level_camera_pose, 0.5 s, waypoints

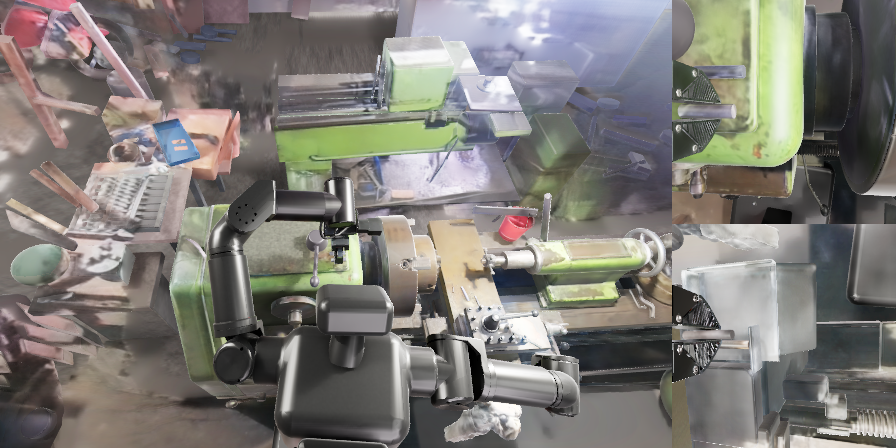R 469 1451 344, 17 97 15, -7 -14 99, 8. L 33 1107 611, -1 100 -1, 7 -1 -100, 13. Camera 1154, 2 83 56, 100 -2 0
R617863336517597515493486599008 L508777403499600499507499400013

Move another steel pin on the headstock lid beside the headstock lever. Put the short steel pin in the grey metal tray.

R617868336517597515492486599000 L508781403499600500507500400000
